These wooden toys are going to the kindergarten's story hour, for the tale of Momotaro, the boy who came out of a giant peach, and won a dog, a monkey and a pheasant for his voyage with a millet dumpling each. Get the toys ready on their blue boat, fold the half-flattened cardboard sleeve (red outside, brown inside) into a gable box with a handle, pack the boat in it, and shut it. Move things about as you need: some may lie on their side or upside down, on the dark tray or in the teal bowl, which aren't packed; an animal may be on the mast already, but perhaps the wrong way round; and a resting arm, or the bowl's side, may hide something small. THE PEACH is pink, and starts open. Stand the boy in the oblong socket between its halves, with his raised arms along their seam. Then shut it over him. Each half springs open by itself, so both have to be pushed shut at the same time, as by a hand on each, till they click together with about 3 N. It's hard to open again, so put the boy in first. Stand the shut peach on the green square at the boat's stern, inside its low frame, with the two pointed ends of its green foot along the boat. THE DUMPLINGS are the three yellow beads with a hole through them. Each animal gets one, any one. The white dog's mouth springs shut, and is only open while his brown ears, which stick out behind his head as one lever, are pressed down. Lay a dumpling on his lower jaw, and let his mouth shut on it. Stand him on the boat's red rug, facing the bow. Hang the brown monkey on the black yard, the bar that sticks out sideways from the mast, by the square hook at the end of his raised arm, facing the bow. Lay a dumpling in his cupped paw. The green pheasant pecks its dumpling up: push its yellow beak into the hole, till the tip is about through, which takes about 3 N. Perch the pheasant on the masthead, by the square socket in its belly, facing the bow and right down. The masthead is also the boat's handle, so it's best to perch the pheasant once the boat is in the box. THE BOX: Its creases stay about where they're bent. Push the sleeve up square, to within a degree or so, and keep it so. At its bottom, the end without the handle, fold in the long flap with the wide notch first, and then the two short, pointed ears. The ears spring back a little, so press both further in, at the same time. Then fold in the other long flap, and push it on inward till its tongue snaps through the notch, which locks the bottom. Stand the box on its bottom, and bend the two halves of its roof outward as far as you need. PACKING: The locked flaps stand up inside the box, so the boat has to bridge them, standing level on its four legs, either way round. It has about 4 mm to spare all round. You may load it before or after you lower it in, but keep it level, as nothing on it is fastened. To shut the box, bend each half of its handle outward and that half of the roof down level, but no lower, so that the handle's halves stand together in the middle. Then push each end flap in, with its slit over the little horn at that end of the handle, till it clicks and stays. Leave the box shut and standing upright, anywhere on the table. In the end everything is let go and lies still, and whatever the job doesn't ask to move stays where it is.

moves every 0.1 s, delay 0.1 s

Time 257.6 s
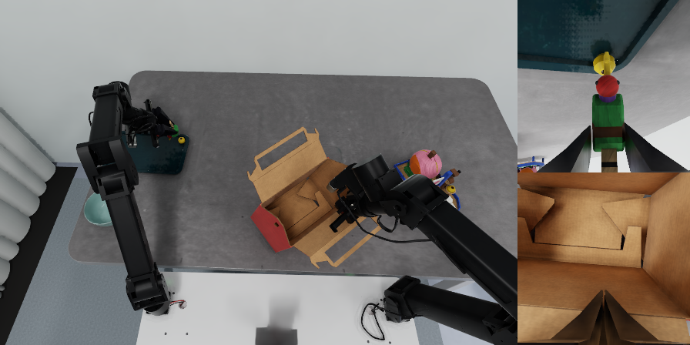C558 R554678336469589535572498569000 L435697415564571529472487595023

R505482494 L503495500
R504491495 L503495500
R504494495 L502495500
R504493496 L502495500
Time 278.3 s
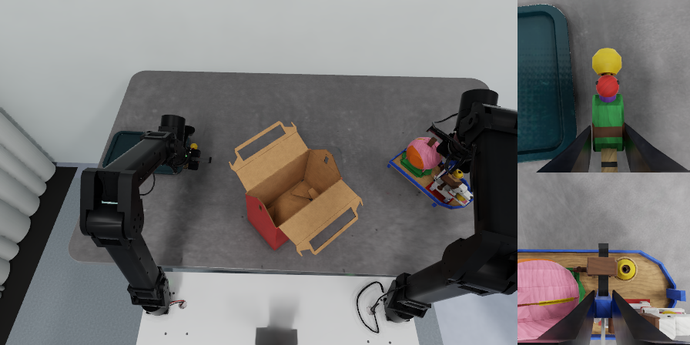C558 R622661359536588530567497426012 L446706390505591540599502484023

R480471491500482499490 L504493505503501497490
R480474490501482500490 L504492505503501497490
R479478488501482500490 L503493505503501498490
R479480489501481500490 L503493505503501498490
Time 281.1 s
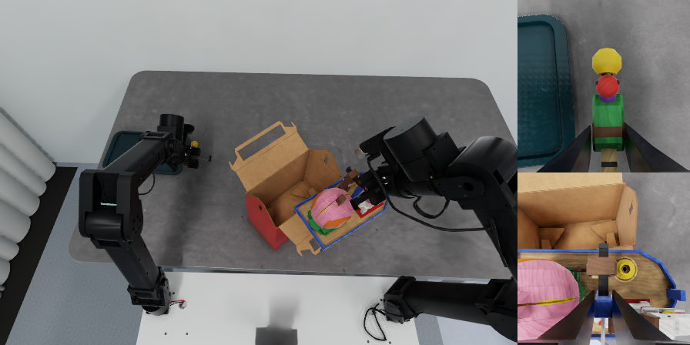C558 R557639329475586544583495556012 L447705391507590543599501483023

R485499496500494502490
R486499497499495502490
R486499497499496503490
R487500496499496503490
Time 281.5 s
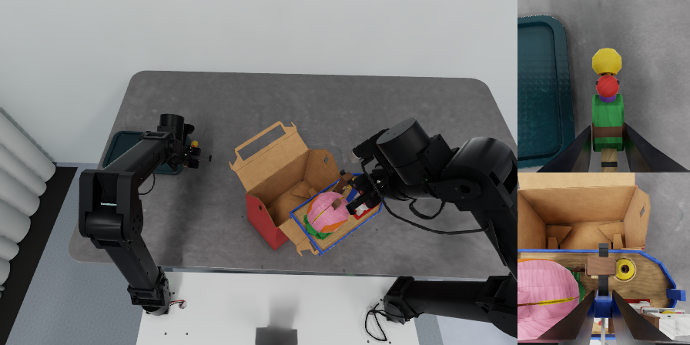C558 R554639328473586543579495561012 L447704391507590543599501483023

R488500496499496502490
R488499497500496502490
R490499498500498502490
R493499500
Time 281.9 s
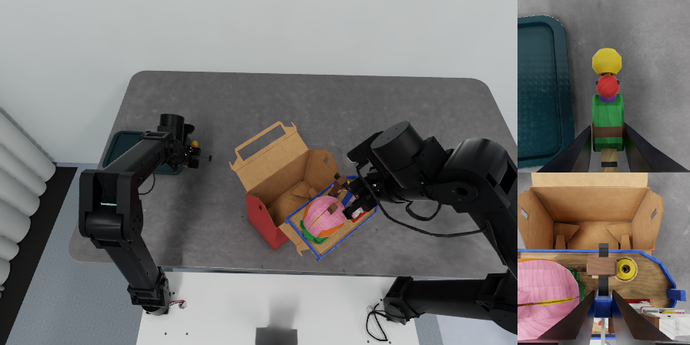C558 R551639326471586541577495564012 L447704391507590543599501483023

R495499502
R495499502
R495499501
R495499501
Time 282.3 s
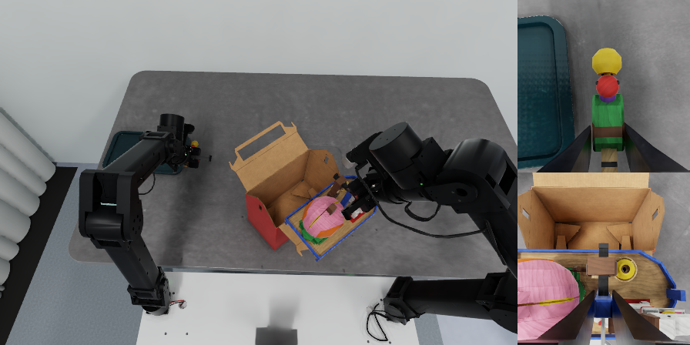C558 R551639326471586542577495564012 L447704391507590543599501483023

R495500501
R495499501
R495499501
R495499501
R495499501
R495499501
R495499501
R488500510499499503490
R481501518499499504490
R476501523500499504490
R475500522501498504490
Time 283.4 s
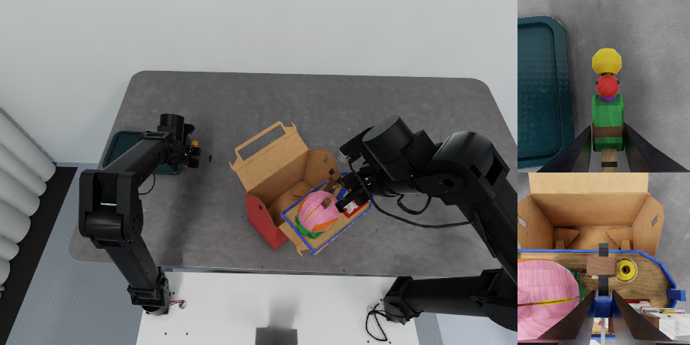C558 R548640332471586541578496563012 L447704391507590543599501483023

R476500522500498504490
R476501522499498503490
R476502522498498502490
R477502521498498501490
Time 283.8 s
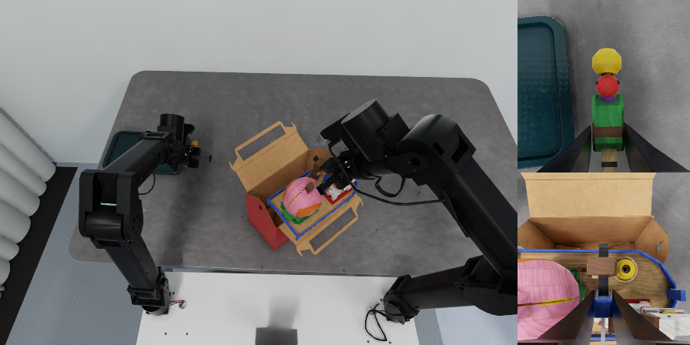C558 R540641341470586541578497563012 L447704391507590543599501483023

R478503520497498501490
R480503518497498501490
R485503512497498501490
R488503509497498501490
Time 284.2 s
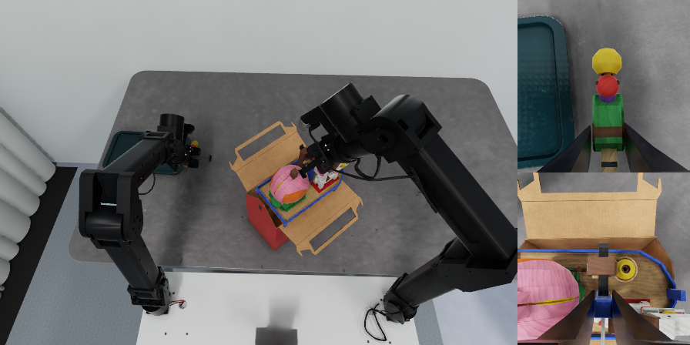C558 R534642349471588539578497563012 L447704391507590543599501483023

R489503507497498500490
R490504507497498500490
R493504503498498501490
R494503501
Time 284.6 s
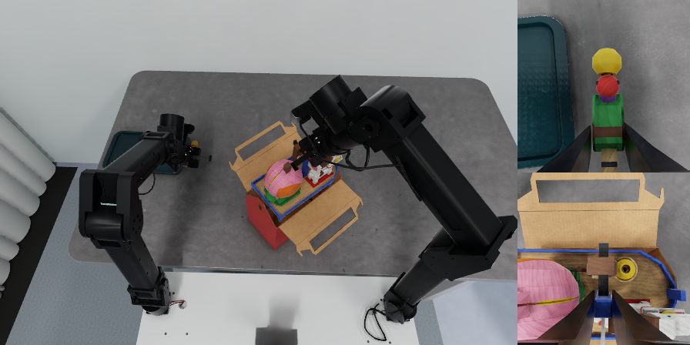C558 R532643352473589537577497563012 L447704391507590543599501483023

R492502502
R491501504498498501490
R490502506498498501490
R491503504497498501490
